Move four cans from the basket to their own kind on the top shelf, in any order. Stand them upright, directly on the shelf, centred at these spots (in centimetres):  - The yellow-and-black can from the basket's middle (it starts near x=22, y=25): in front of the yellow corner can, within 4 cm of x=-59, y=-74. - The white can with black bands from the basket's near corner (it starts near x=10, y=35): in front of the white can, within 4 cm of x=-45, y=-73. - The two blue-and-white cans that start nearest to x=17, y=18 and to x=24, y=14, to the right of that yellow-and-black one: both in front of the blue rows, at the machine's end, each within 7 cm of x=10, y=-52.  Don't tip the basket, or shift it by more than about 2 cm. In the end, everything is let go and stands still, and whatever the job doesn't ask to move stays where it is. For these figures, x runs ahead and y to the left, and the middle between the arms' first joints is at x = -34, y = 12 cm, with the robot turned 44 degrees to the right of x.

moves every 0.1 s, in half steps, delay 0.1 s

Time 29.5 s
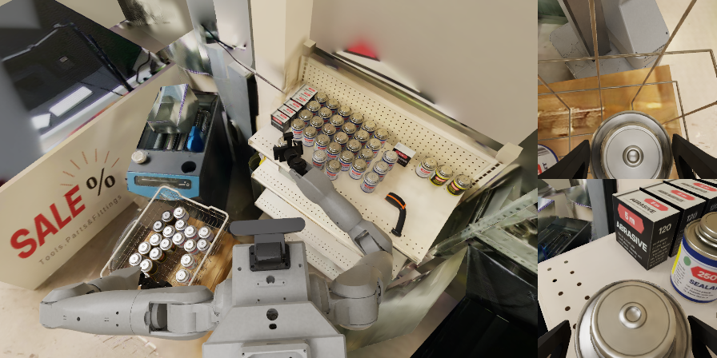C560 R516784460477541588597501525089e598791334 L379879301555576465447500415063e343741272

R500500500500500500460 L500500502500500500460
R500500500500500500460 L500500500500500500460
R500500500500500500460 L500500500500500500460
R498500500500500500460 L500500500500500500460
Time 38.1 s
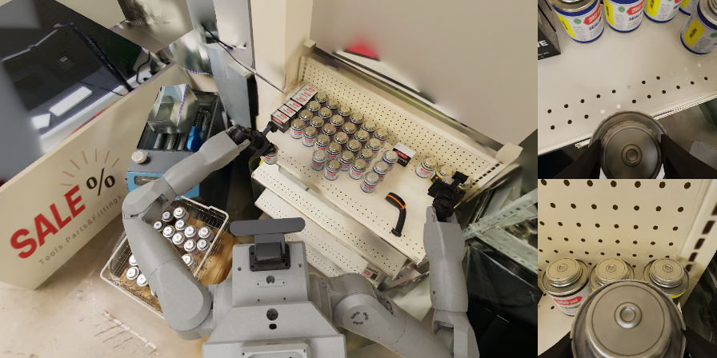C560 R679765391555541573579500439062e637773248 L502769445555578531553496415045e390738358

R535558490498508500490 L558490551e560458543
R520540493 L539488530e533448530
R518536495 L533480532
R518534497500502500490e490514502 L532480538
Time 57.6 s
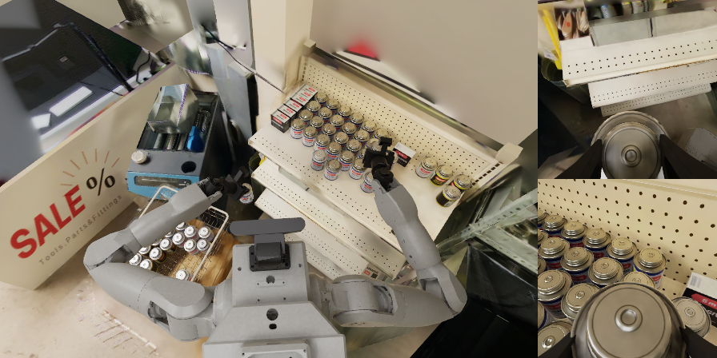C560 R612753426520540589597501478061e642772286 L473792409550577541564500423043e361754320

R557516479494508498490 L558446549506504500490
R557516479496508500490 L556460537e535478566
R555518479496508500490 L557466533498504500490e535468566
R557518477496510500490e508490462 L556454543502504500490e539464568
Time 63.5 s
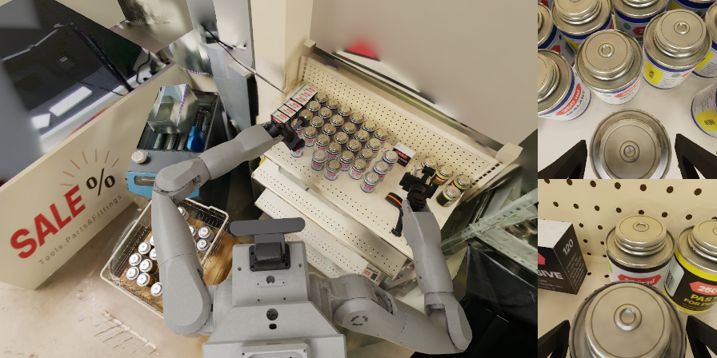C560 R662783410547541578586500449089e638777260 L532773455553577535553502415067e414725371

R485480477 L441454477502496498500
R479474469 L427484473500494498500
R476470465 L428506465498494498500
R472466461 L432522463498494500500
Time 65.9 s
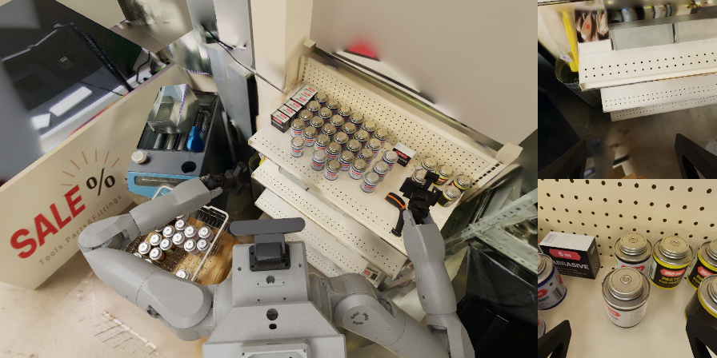C560 R651764393547542578586500449089e635776248 L465803416546575547570502429067e357740323

L444536465
L442538465500494498500e473514437
L440540465498492498500e475516435
L440548457498492498500
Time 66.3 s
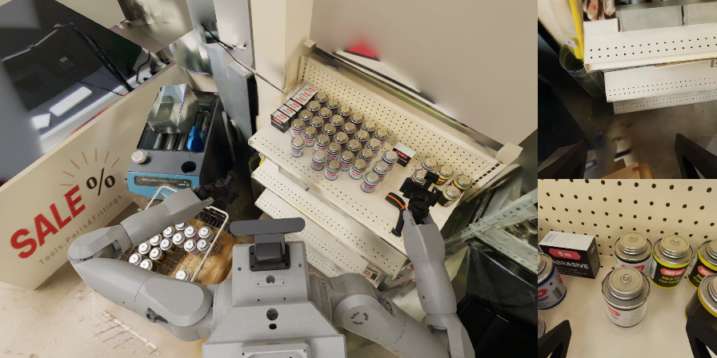C560 R651764393547542578586500449089e635776248 L456807411545574550572503431067e353740314

L438552453496494500500
L440546459496494500500
L443534467
L443534467500494498500
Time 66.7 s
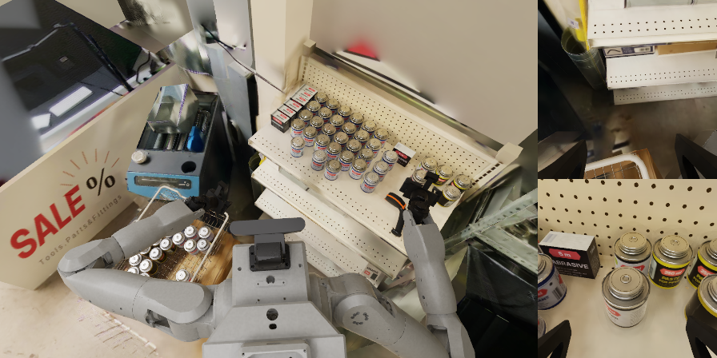C560 R651764393547542578586500449089e636776248 L444817403544574551575501434067e348740302

L442538463500494500500e485498445
L442542459500494500500e485498445
L442546457498494498500
L438548455496494500500
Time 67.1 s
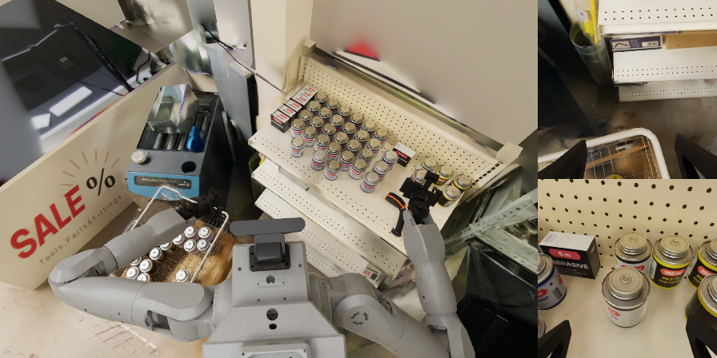C560 R651764393547542578586500449089e636776248 L434824396543573553577501436067e345739293

L440542461498494500500
L439536467500494500500
L440538465500494500500
L440540463500494500500
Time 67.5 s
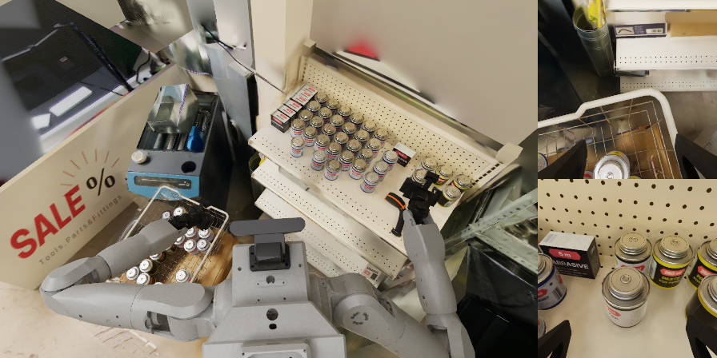C560 R651764393547542578586500449089e636776248 L424830390541573554579501439067e343737286

L442542461498494500500
L440538465498494500500
L441538467500494498500
L442538465500494500500
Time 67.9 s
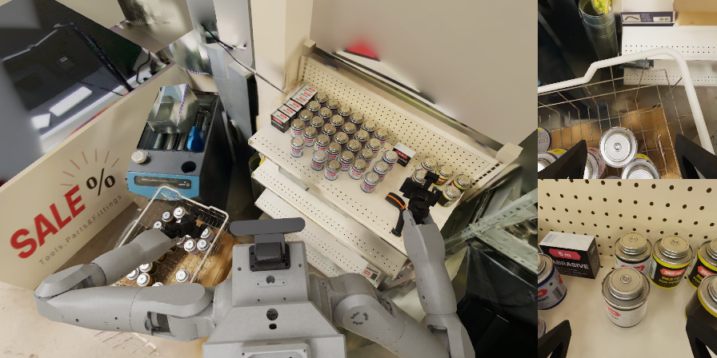C560 R651764393547542578586500449089e636776248 L413838383539573555581500442067e342734280

L442542461500494500500
L444542463500494500500
L444544465498494500500
L449548468
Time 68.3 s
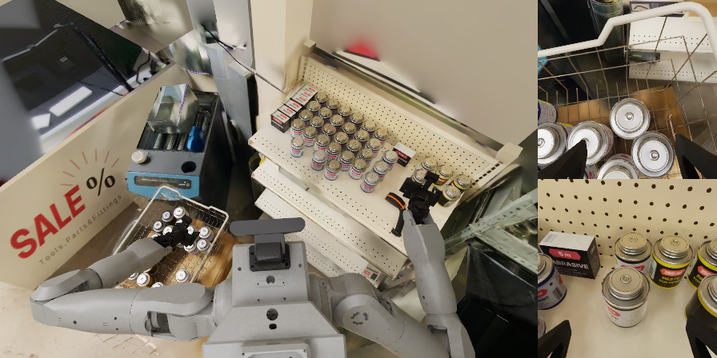C560 R651764393547542578586500449089e636776248 L402846376537573557584500445067e342733276

L451550470
L471532481e503512488
L483534487e504520494
L491540488
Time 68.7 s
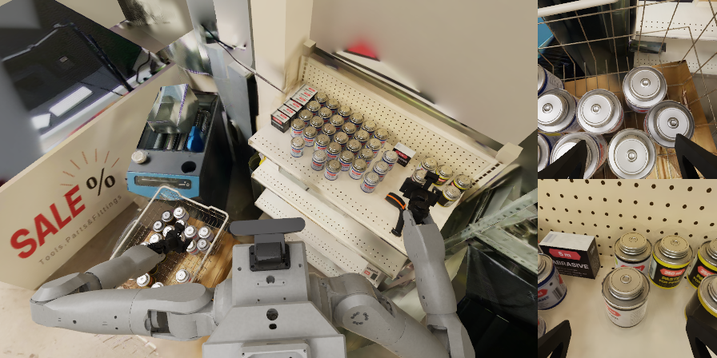C560 R651764393547542578586500449089e636776248 L394853373536573558584501446067e342734275

L489556475
L489544475
L500522494
L502516508
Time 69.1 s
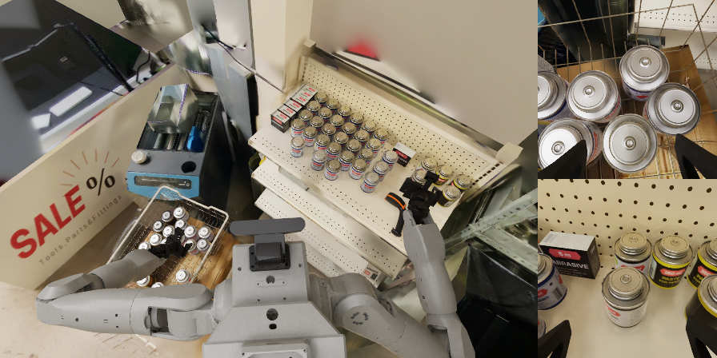C560 R651764393547542578586500449089e636776248 L392862369536574556584499446067e343737276

L502518506
L502518502
L502516500
L500516500
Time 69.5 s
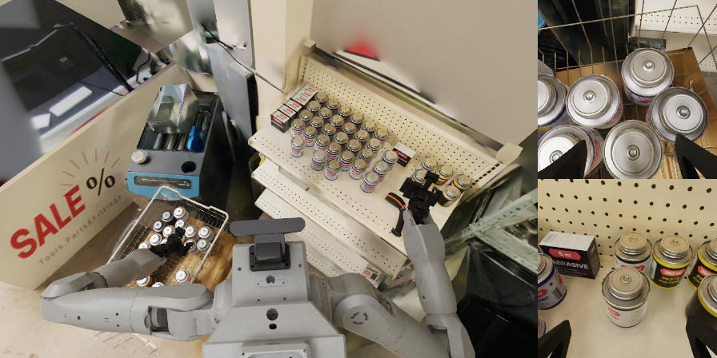C560 R651764393547542578586500449089e636776248 L392865370537574557584500446067e343740277

L502516498e504518496
L502516498e504518496
L500518490
L501516484
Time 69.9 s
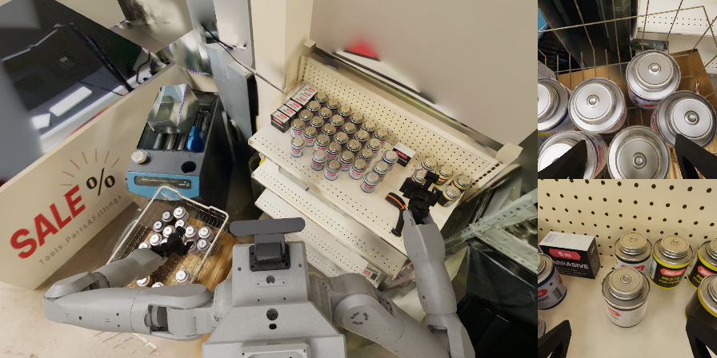C560 R651764393547542578586500449089e636776248 L392866372536573558584501446067e344742278

L502506490
hold
L500498504
hold
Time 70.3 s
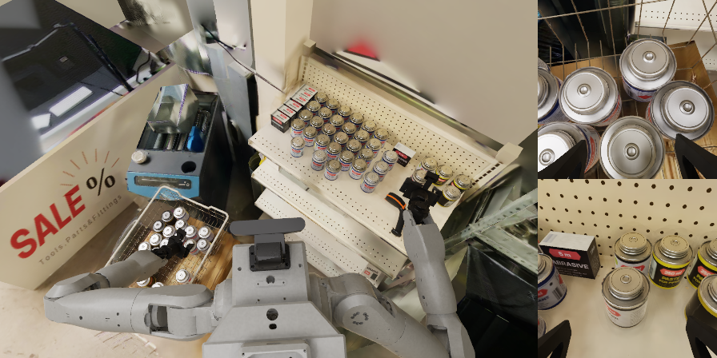C560 R651764393547542578586500449089e636776248 L392868370537574557584500446067e344743277

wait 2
L500514500
L500524500
L502528498502500500500
L504518496
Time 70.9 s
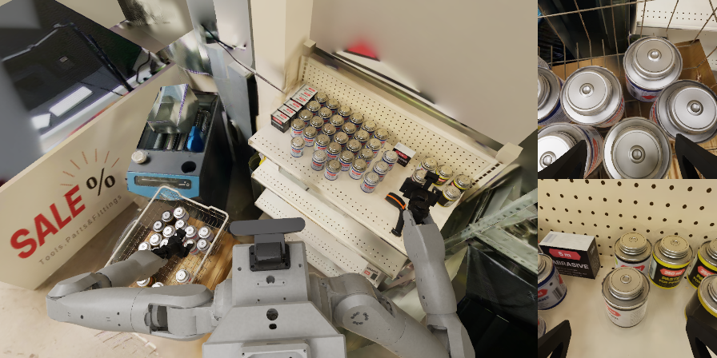C560 R651764393547542578586500449089e636776248 L392870371537573558584500446067e345744278

L502518494
L500516498
L500518500
L502518498
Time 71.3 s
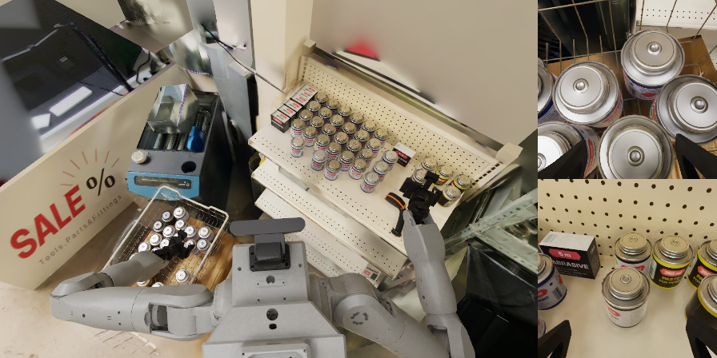C560 R651764393547542578586500449089e636776248 L392874371537573558584501446067e346747279

L502518496
L502514496
L500508496
L500504498
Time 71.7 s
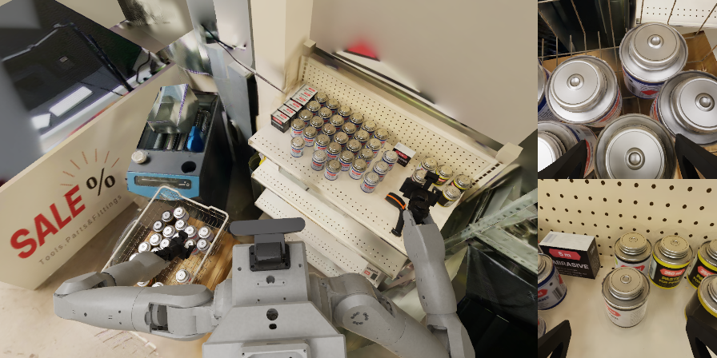C560 R651764393547542578586500449089e636776248 L392876371537573558584500446067e346748280

hold
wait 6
L500498500500500500460
L500500500500500500460
L500500500500500500460
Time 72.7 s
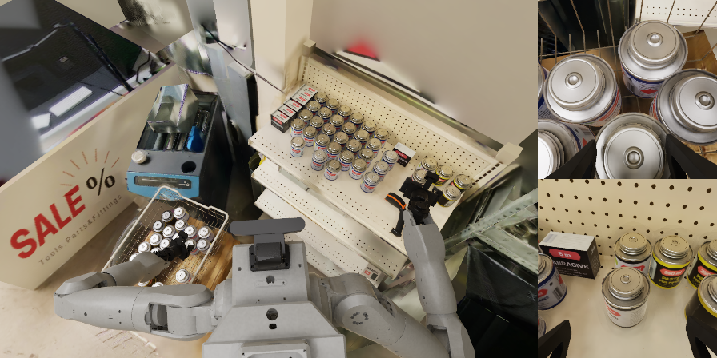C560 R651764393547542578586500449089e636776248 L392876370537573558584500446044e346749280

L500500500500500500460
L500500500500500500460
L500500500500500500460
L500470500
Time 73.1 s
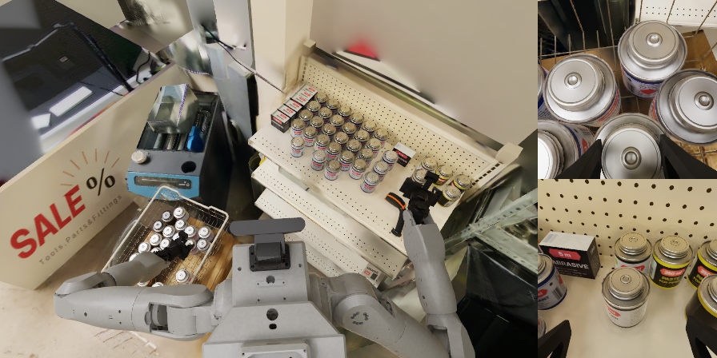C560 R651764393547542578586500449089e636776248 L392876370537573558584500446044e346747279

L500440500
L498420500
L489408516
L491406522506498500490
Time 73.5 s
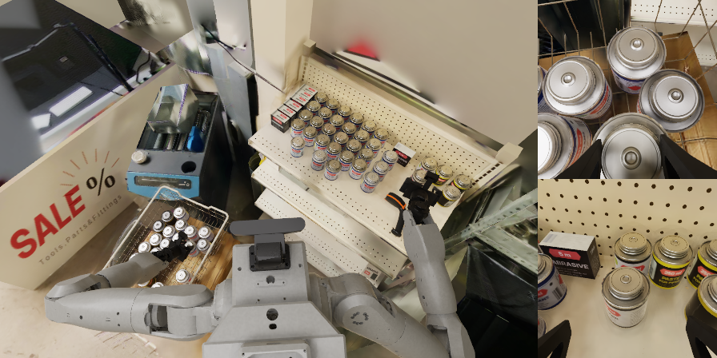C560 R651764393547542578586500449089e636776248 L393866367537575555584499445044e344741276

L495408518
L499442512
L497472512
L499488512
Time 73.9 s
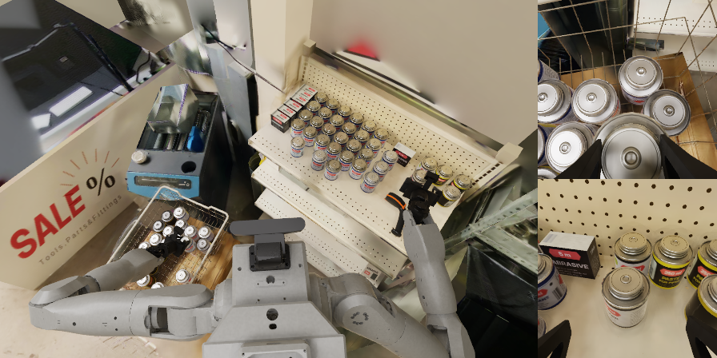C560 R651764393547542578586500449089e636776248 L392856368536574557584501446044e342733273

L502490510
L504490510
L504490510
L504492508
L502494506
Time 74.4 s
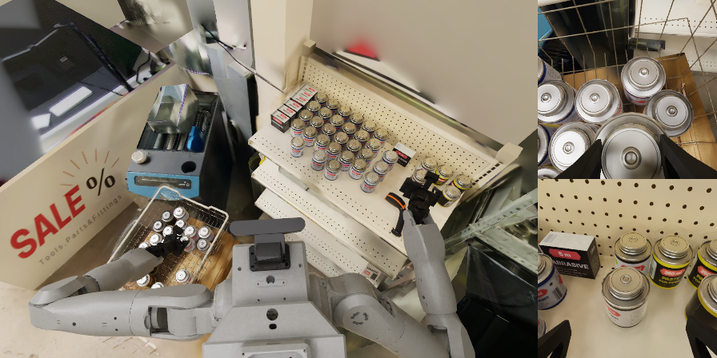C560 R651764393547542578586500449089e636776248 L392855369536574557584501446044e342733273

hold
hold
hold
L512478511
L525454523
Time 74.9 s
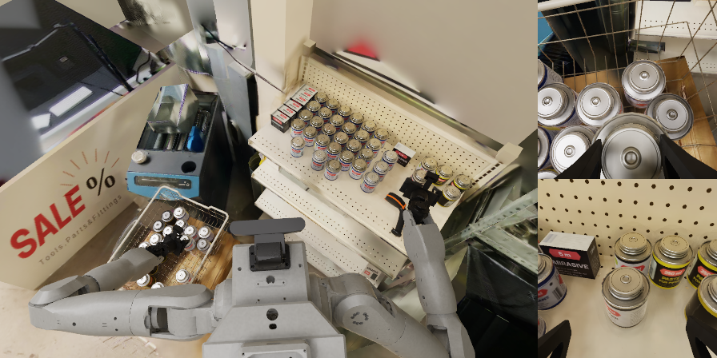C560 R651764393547542578586500449089e636776248 L393854369536574557584500446044e342733273

L536442534502504500490
L536442540502506500490
L536454538
L542460534500504502490
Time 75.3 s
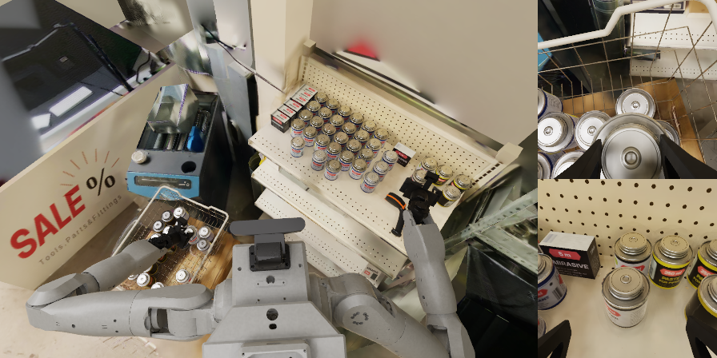C560 R651764393547542578586500449089e636776248 L401843377538573556583500444044e341732274

L546460534500506502490
L552460536500506500490
L552458540502506500490
L550460540502506500490
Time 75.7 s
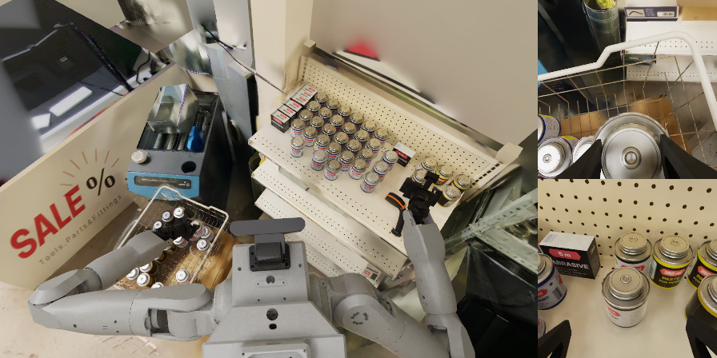C560 R651764393547542578586500449089e636776248 L410835383540574554581500441044e342733277

L548460538500506502490
L548458538
L550458538502504500490
L550458538502506500490
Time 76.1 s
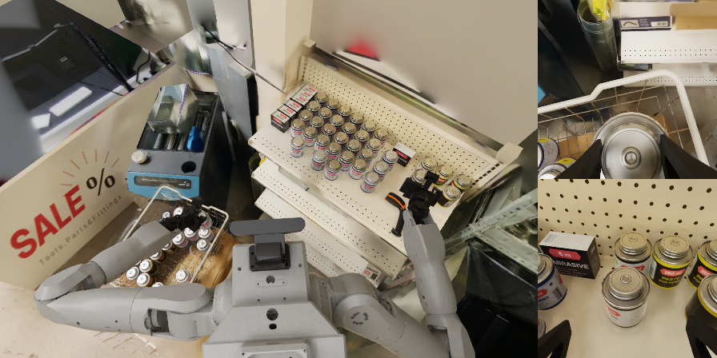C560 R651764393547542578586500449089e636776248 L418829390541574553579501439044e343736282

L550460538500506500490
L550458538500506500490
L552456540502506500490e513532531
L552458538502506500490e514534533
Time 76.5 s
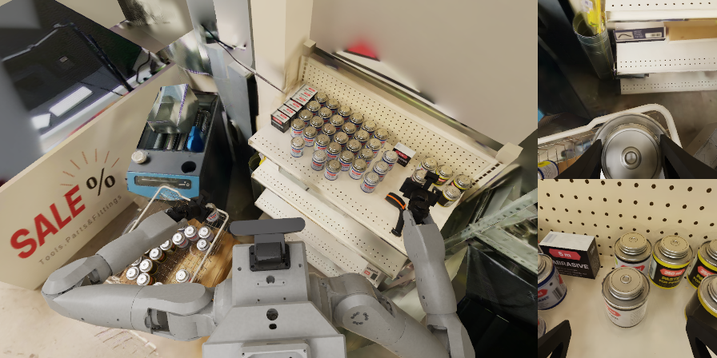C560 R651764393547542578586500449089e636776248 L427820398542574552577501436044e345740288

L554466535500506500490
L555478525496506502490
L553468530498506500490
L550452542502506500490
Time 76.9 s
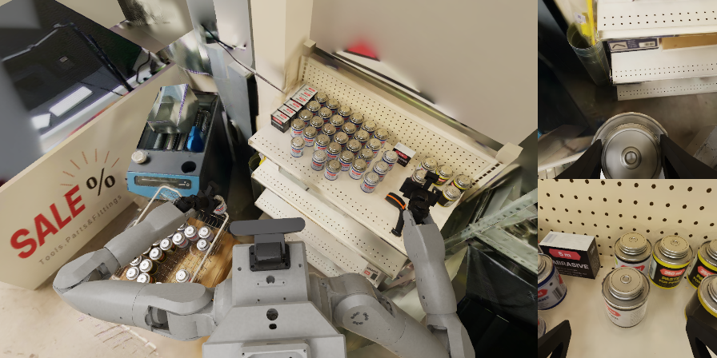C560 R651764393547542578586500449089e636776248 L439813404545575549574500432044e348746296

L548450546
L550456542502504500490
L552460538502506500490
L550460538500506502490
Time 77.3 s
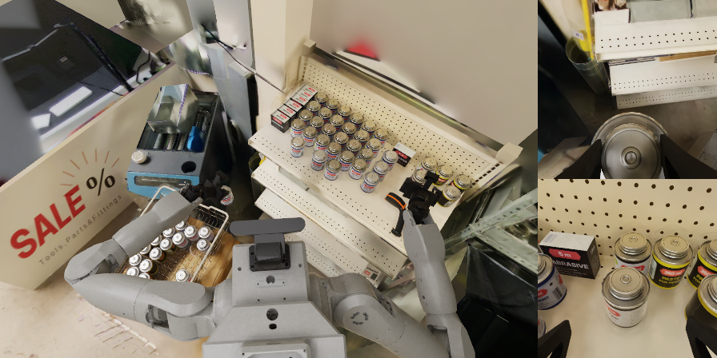C560 R651764393547542578586500449089e636776248 L447805412545575549572502431044e352749304

L548454542500506502490
L552450542502506500490
L552452542502506498490
L550456540502506500490
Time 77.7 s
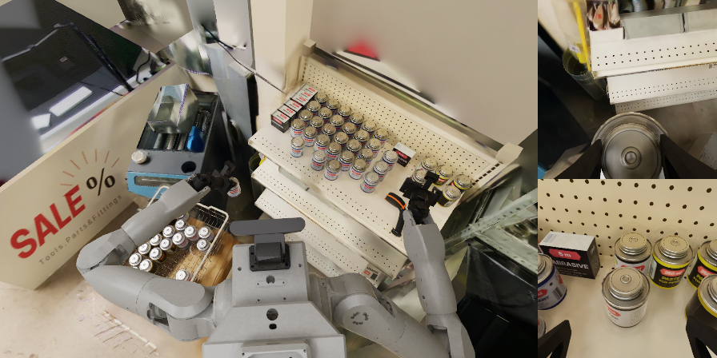C560 R651764393547542578586500449089e636776248 L457797420547575546569502427044e358751315

L550458540
L550454540502504500490e529480561
L552454540502506500490e527472563
L550446544502506500490e531468566
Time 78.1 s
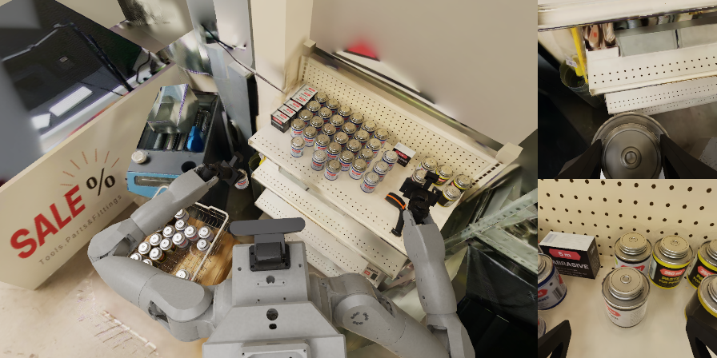C560 R651764393547542578586500449089e636776248 L466792425549575544566501425044e363751325

L550438550504504500490
L550442548504504500490
L552454540500506502490
L552460536500506502490e535458560
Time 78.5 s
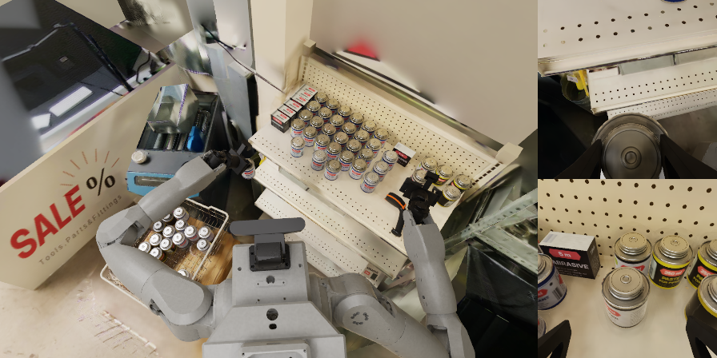C560 R651764393547542578586500449089e636776248 L476781435550575543563501423044e370746337

L552458540502506502490e535448560
L554448547502506500490e539446560
L551442558506504500490
L556446555506504500490
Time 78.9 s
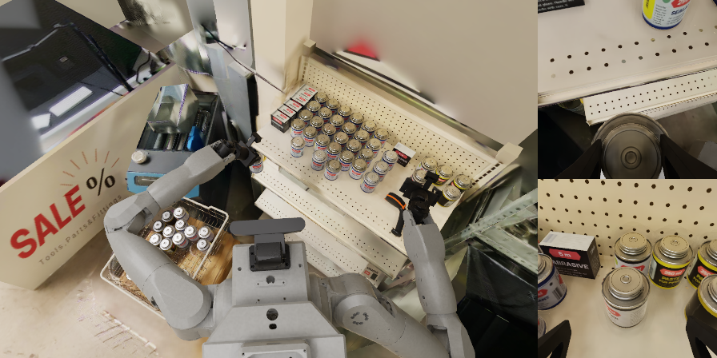C560 R651764393547542578586500449089e636776248 L485776441551576540561501421044e376740346

L556466545502506500490
L558478543500506502490e552450550
L556482547500504502490e552442550
L556470555502504502490e560444551
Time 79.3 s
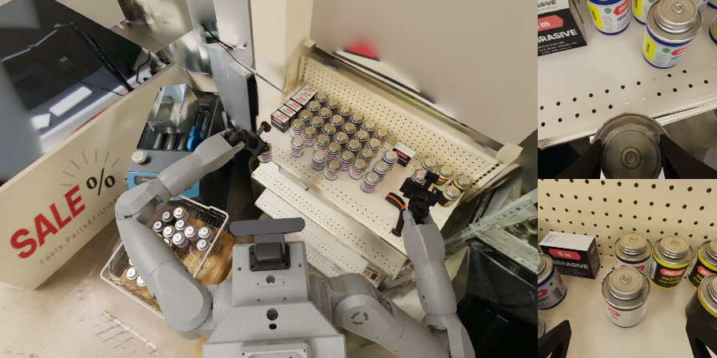C560 R651764393547542578586500449089e636776248 L496773449552577537557500418044e388733357

L559460563506506500490
L559470559506506498490
L556490553
L554504549e568476535
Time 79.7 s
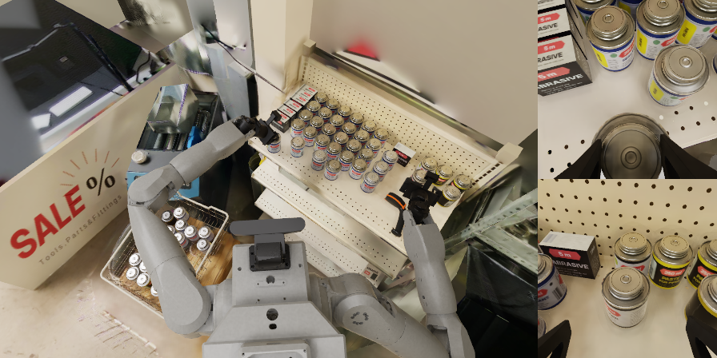C560 R651764393547542578586500449089e636776248 L506768460554575538555502416044e398727364

L535500530e545474524
L533492528
L531492531
L524504537
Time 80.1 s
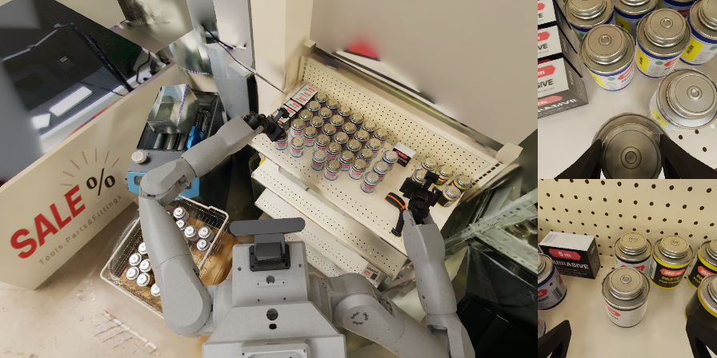C560 R651764393547542578586500449089e636776248 L514769466554576537554502416044e407725369

L519508517
L514514507
L508518506
L502522510
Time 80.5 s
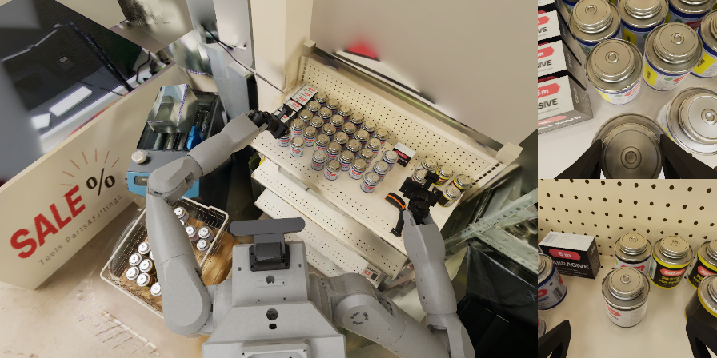C560 R651764393547542578586500449089e636776248 L518771469554575537554502416044e412725371

L500522508
L504516506
L506514506
L506514506
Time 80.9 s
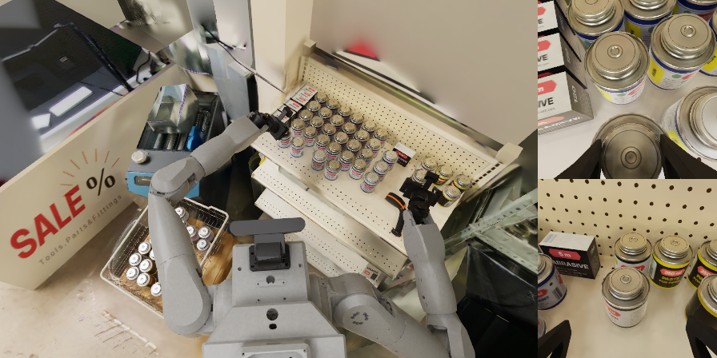C560 R651764393547542578586500449089e636776248 L518775471554575538555503416044e414727371

L504516504
L500510502
L500504502
L498504502
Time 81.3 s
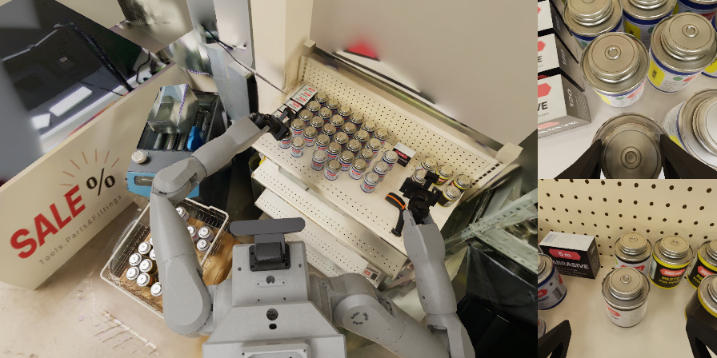C560 R651764393547542578586500449089e636776248 L519776471554575538554503416044e415727371

L498504502
L498504502
L498504502
L498504502
L498504500
L498504500
L498504500
hold
L498502500498500502526
L498502500500500502526
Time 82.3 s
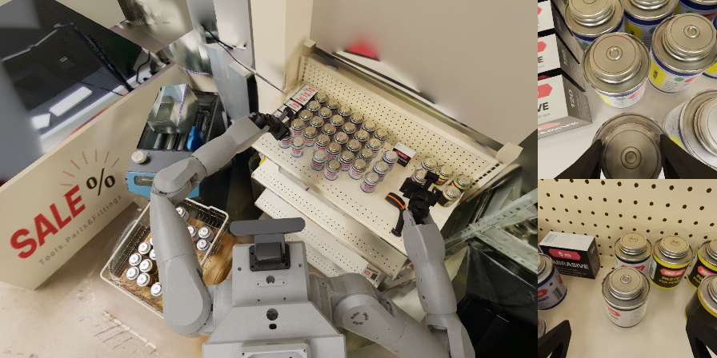C560 R651764393547542578586500449089e636776248 L519776471554575538555503416045e415727371

L498502500500500502522
L498502498
hold
hold
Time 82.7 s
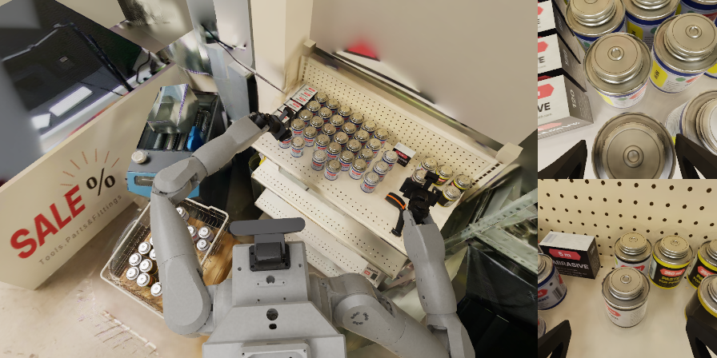C560 R651764393547542578586500449089e636776248 L518776472554575538555503416067e415727371

hold
L490474494
L479448487
L471428487
L466422490
L476454495
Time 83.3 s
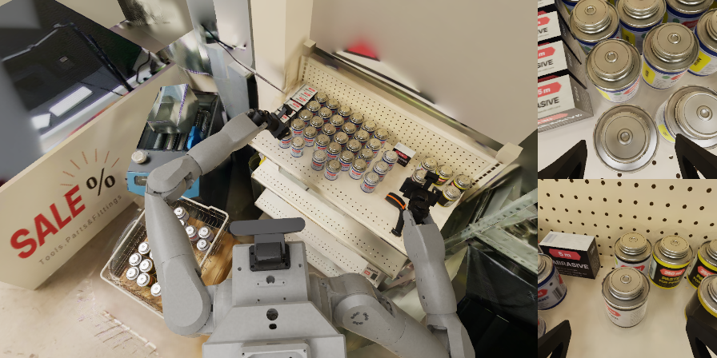C560 R651764393547542578586500449089e636776248 L515765468554576537554503416067e411723371

L490486498
L500506498
L502512496
L502508496
